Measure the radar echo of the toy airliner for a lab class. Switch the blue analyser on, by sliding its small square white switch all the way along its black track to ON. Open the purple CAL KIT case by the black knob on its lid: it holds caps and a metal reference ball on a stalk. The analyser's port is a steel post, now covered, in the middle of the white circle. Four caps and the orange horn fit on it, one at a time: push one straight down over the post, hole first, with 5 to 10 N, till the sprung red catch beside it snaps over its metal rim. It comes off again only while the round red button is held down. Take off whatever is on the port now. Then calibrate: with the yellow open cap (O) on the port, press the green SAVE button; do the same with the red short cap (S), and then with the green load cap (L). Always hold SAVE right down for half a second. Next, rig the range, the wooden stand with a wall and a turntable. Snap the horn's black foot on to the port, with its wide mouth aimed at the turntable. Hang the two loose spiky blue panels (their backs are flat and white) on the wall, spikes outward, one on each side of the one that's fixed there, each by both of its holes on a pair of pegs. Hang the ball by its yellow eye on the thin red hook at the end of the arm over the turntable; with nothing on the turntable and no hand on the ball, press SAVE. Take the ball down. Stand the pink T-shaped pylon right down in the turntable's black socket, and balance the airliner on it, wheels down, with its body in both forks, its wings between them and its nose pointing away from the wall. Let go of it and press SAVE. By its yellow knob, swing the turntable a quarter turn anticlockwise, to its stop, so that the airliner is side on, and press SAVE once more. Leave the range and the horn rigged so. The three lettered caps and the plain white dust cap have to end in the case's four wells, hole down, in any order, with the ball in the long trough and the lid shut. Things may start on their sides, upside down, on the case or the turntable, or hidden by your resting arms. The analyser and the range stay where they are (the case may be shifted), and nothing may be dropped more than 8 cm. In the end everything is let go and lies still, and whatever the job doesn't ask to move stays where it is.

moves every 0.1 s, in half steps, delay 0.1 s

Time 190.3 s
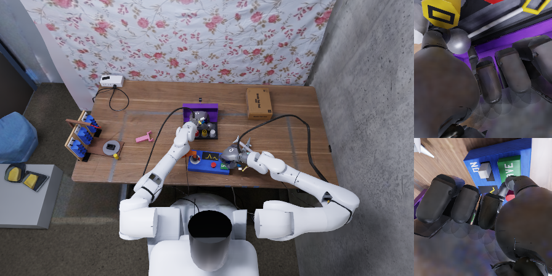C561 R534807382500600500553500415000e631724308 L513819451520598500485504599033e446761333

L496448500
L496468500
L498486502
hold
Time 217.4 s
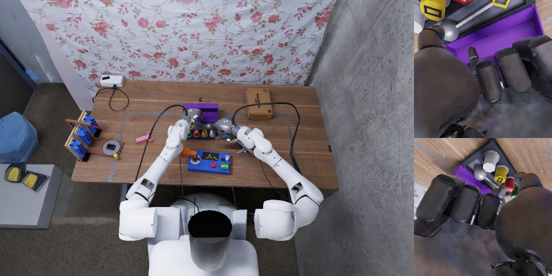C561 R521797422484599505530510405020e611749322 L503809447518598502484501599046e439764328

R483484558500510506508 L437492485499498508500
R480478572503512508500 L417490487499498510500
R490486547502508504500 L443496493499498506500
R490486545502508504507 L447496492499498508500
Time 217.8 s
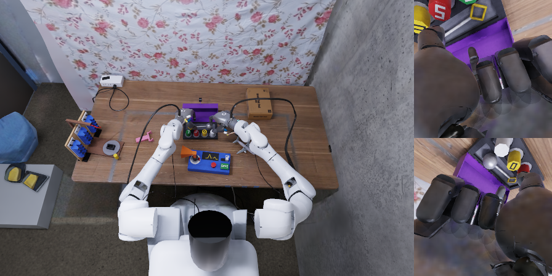C561 R517794433480598507523511403027e604751328 L490807445512599501483501599046e431764325

R483484558502510506507 L439496485497498510500
R478478570503512508500 L419494487499498512500
R490486547500508506500 L445496493501498508500
R492486547500508506507 L447498490499498508500e465488493
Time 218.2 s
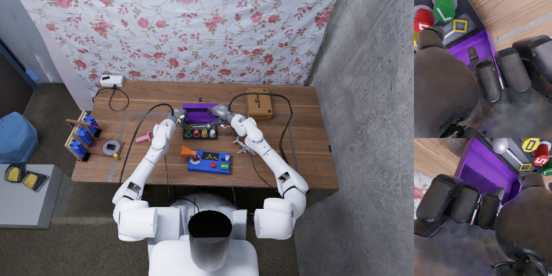C561 R514791443476597509516513402032e598751334 L479805443506600500482501598046e425762323

R487484557502510506506 L437500487497498510500e459484491
R478476570503512508500 L417500489497498514500
R488486545502506504500 L447498492499498510500
R490486547502508504500 L449502490499498510496
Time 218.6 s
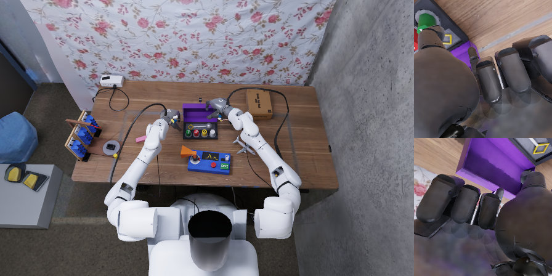C561 R511788453473596511510514402037e592750339 L469805441500600498482502598046e419760321

R487484559500510506500 L439504487499498512500
R478478570503512508500 L419506487497496516500
R492484547502508504500 L445502491499498510500
R492488545500508504500 L449504490499498512500
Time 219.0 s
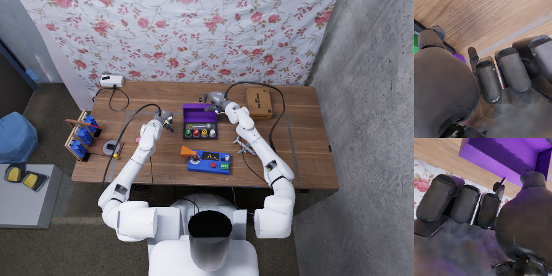C561 R507785464469594514503516401037e584747346 L457806439492600497480501598045e413758319

R487484557500510506500 L437508487497496514500
R478476570503512508500 L420512485498494518500
R490484547502508504500 L447506490499496512500
R501494518 L451510488497496512500
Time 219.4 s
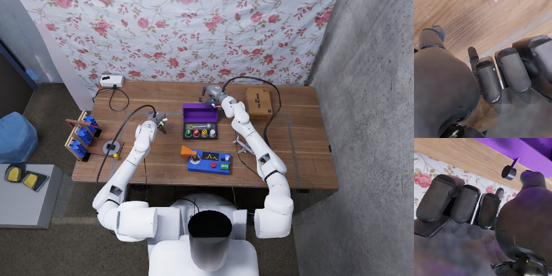C561 R504782474466593517496516401037e577744351 L446807437483598495478501598045e409756317

R504500504 L439514487497494516500
L428518484496494520500
L451514486497496514500
L461514489497496512500
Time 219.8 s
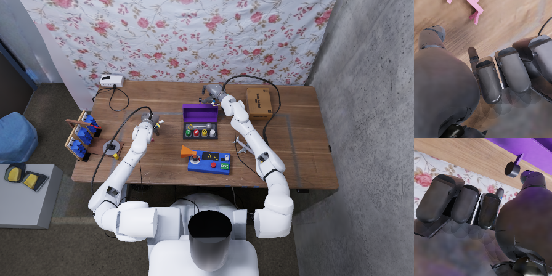C561 R504782475467593517495516401037e575743352 L435809434473596493475500597045e406754315

L461514489497494512500
L463514489497494510500
L469510493497496508500
L473510492497498508500
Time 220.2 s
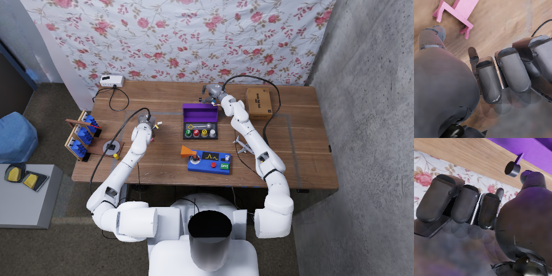C561 R504782476467593517495517402037e575743352 L429811433467594491472500596045e405753315

L477508494499498508500
L480504496499498506500
L482506496498498504500
L480506496499498506500
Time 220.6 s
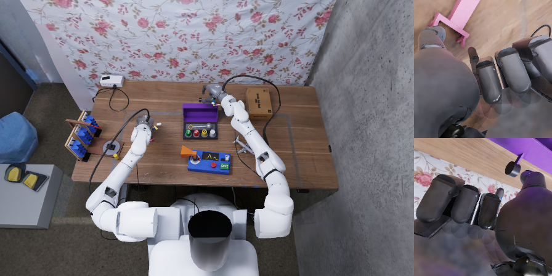C561 R504782476467593517495517402037e575743352 L426812432463592489472500596045e405753314

L482504498500498506500
L488504497
L492502499
L494502499
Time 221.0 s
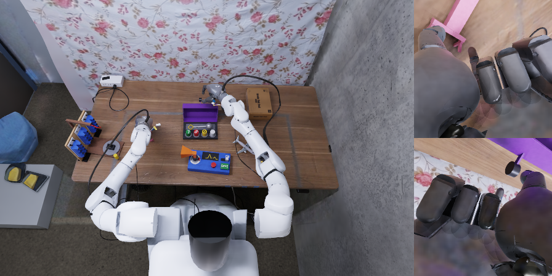C561 R504782476467593517495517402037e575743352 L424813431461591489471499596045e404753314

L494500499
L494500499
L494500499
hold
hold
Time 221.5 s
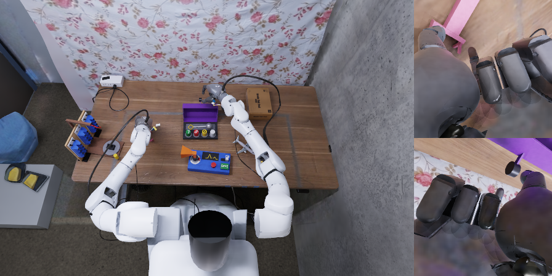C561 R504782476467593517495517402037e575742352 L423813431461591488471499596045e404752314

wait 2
R493516507
R487528511
R484530505
R488526505
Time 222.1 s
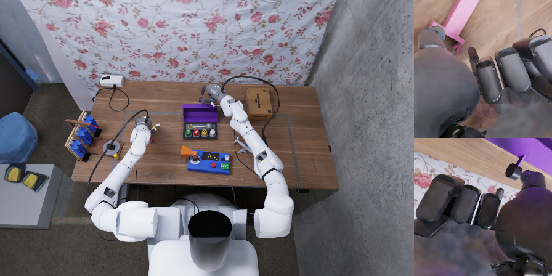C561 R503784477466593518495517402037e573742353 L423813431461591488471499596045e404752314

R489522507
R488518505500498500500
R490516503
R492514505
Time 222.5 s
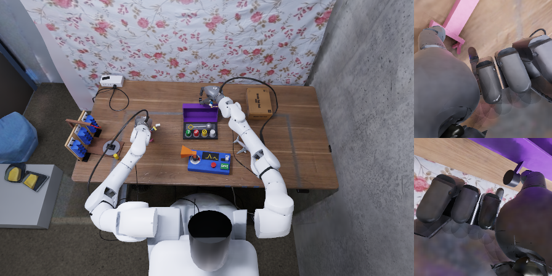C561 R501789478466593517495517402037e570741354 L423813431461591488471499596045e404752314

R492512503
R492510501
R492512501
R492508501500498500495
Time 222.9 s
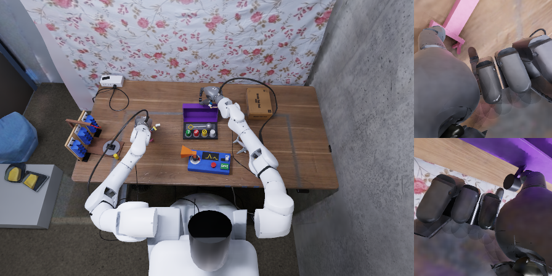C561 R500792479466593517495517402037e568740355 L423813431461591488471499596045e404752314

R496504498500498500495
R498500500500500500491
R500500500500500500491
R500500500500500500491
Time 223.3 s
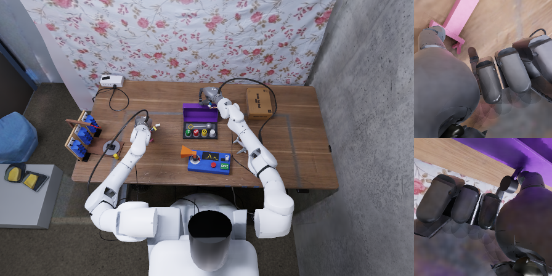C561 R500792479466593517496517401032e567739355 L423813431461591488471499596045e404752314

R500500500500500500495
hold
R502504498
R502504498
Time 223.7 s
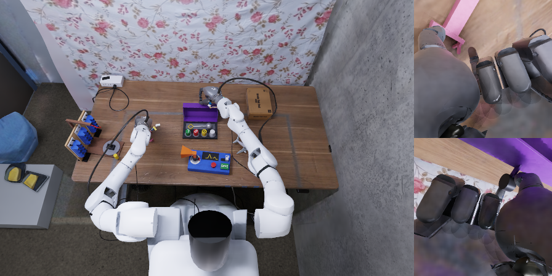C561 R499792479466592518496517402022e567739355 L423813431461591488471499596045e404752314

R502504498
R502504498498500500495
R502504498498500500495
R502504498498500500491
R502504498500500500495
R502504500500500500495
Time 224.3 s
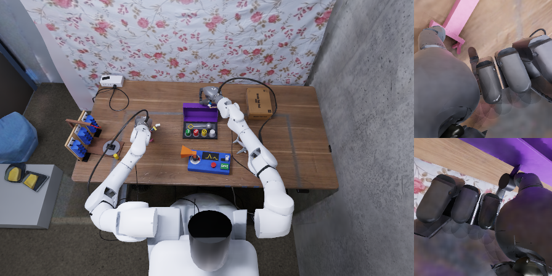C561 R499791479466592517496517402021e567739355 L423813431461591488471499596045e404752314

R502504500500500500495
R502504500500500500505
R502504500
R502504500
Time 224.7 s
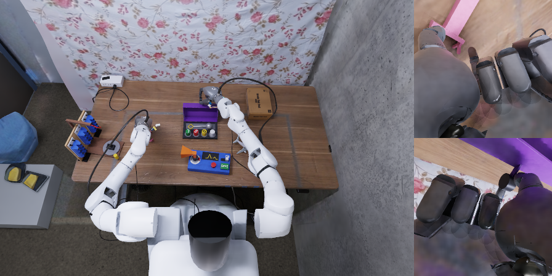C561 R499791479465592517496517402021e567739355 L423813431461591488471499596045e404752314

R502504498
R502504498
R502504500
R502504500
R502492472
R501480444
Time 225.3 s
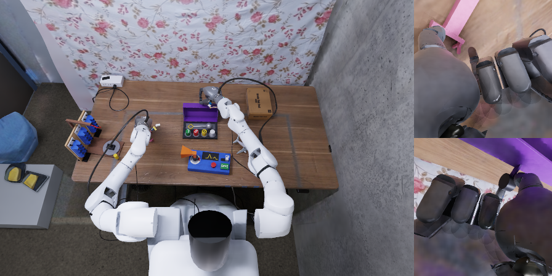C561 R500791478466592518496517402021e568740354 L423813431461591488471499596045e404752314

R496484454
R488486449
R490484433
R490490447
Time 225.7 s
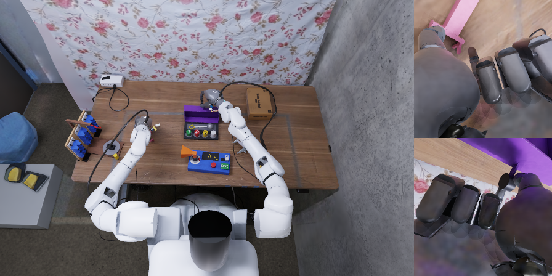C561 R501788470466592518495517402020e576747348 L423813431461591488471499596045e404752314

R489498445
R492500432
R492502447
R493510444
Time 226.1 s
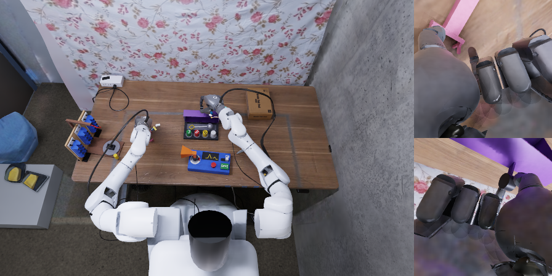C561 R501786459466592518495518402020e582753341 L423813431461591489471499596045e404752314

R494516432
R494516446
R496524446
R497532434
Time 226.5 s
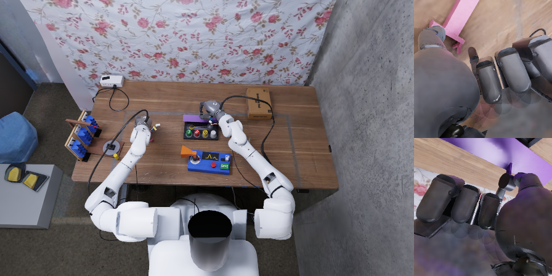C561 R501787450466592519495518402020e586757334 L423813431461591489471499596045e404752314

R498528448
R498536452
R499544444
R500538456
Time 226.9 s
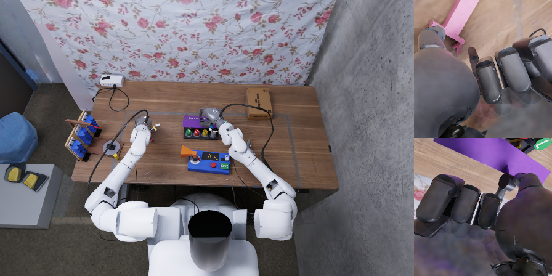C561 R500791442465592518496518402020e588760329 L423813431461591489471499596045e404752314

R501542460
R501534466
R500526472
R498522478
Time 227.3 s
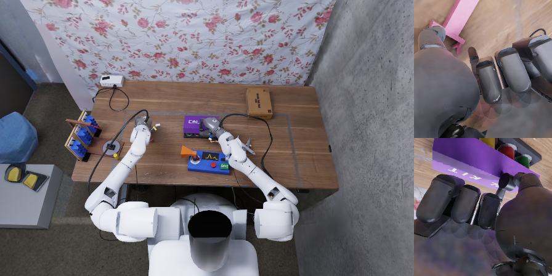C561 R501801433466593517496516401020e590763321 L423813431461591489471499596045e404752314

R497516486
R497520484
R497514486
R497506492
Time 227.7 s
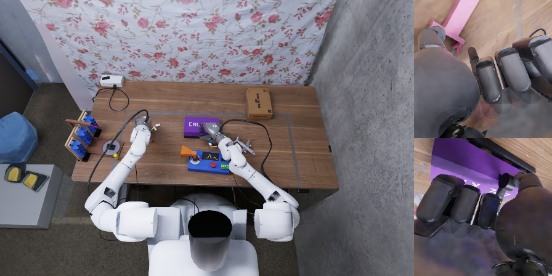C561 R501807428466593516496516401020e591765317 L423813431461591489471499596045e404752314

R496504494
R494502497
R494504497
R494504497
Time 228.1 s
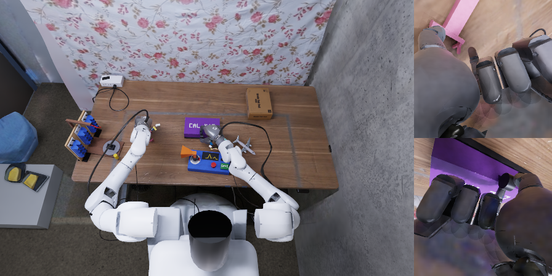C561 R501810427466593517496516401020e591766316 L423813431461591489471499596045e404752314

R494504497
R494504497
R496504496
R496502496
